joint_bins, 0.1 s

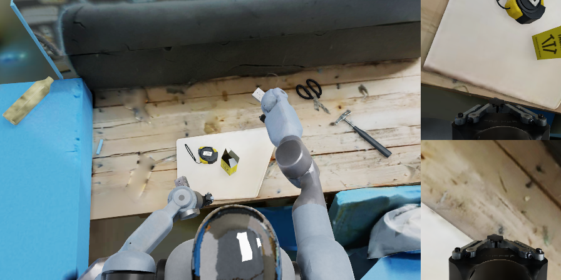R joints 8 90 -97 6 68 -35 -33, 716 -205 35, 27 -7 -96, 71 -66 25, 0. L joints 60 -63 7 -106 -105 24 -64, 330 41 36, 22 -32 -92, 36 -85 38, 0. Camera -30 38 1455, 41 1 -91, 2 -100 0

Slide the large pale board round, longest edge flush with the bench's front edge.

127 129 128 127 128 128 128 0 128 128 128 128 128 128 128 0
